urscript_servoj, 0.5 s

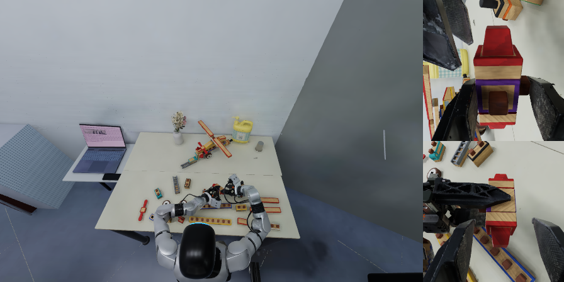R joints -55 -51 16 9 54 72 42, 348 -108 144, 32 73 -60, 67 -63 -40, 50. L joints -70 36 -79 -9 4 32 -5, 356 -70 107, 63 -66 -41, -42 15 -89, 42. Camera -57 -44 1066, 65 2 -76, 3 -100 -1
servoj([-0.9575, -0.8979, 0.2733, 0.1655, 0.9396, 1.2539, 0.7254]) # right
rq_move(99) # right
servoj([-1.2267, 0.6272, -1.3746, -0.1549, 0.0701, 0.5521, -0.0882]) # left
rq_move(124) # left

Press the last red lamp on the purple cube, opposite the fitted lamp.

servoj([-0.9575, -0.8979, 0.2727, 0.1655, 0.9415, 1.2596, 0.7289]) # right
rq_move(97) # right
servoj([-1.3956, 0.8431, -1.4750, -0.1791, 0.0607, 0.2607, -0.4034]) # left
rq_move(255) # left
